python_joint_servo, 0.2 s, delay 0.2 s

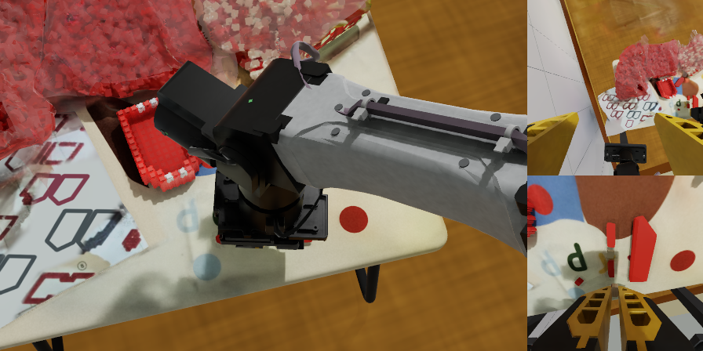R joints 53 117 82 -56 0 55, 221 -11 30, -1 -1 -100, -4 -100 1, 6. L joints 13 76 97 -83 5 11, 273 359 315, 48 2 -87, 2 -100 -1, 94. Camera -2 4 703, 39 -1 -92, -1 -100 1
right.servo_j([0.928, 2.034, 1.431, -0.982, 0.005, 0.967])
right.gripper.move(0.006)
left.servo_j([0.228, 1.326, 1.694, -1.445, 0.095, 0.191])
left.gripper.move(0.094)

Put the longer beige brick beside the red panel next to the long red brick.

right.servo_j([0.934, 2.046, 1.417, -0.952, 0.005, 0.975])
right.gripper.move(0.003)
